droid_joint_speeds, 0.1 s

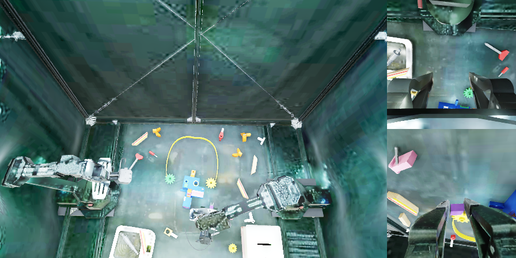R joints 17 26 0 -14 83 -62, -69 -83 75, 34 -24 -91, 13 97 -21, 15. L joints -3 -44 27 1 102 -4, 2 336 273, 1 -8 -100, 100 2 1, 52. Camera -226 20 1231, 44 -2 -90, 1 -100 2

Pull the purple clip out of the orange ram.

[0.33, 0.05, 0.14, -0.56, -0.12, 0.49, 1.00, 0.00, 0.00, 0.00, 0.00, 0.00, 0.00, 0.01]
